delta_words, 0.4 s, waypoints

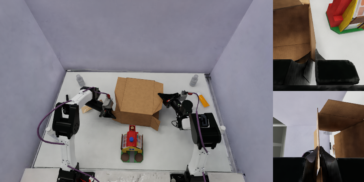R 142 832 542, -53 -1 85, 0 100 1, 3. L -143 909 427, 87 40 -28, -26 -11 -96, 3. Camera 980, -1 83 56, 100 1 0

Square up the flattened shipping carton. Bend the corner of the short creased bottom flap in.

R right 7 down 4 near 12 tipnear 1 cw 2 close 3 L right 4 down 11 away 7 tipaway 8 cw 6 close 3
